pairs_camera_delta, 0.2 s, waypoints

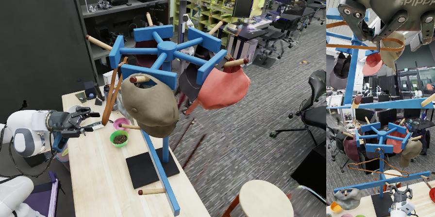R -255 50 742, 99 0 -14, -10 68 -72, 69. Camera 1039, 0 -75 -67

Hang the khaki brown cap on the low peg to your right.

position x=+49 y=+7 z=+11 rotation rx=-1.5 ry=+1.1 rz=-1.3 grip=+1
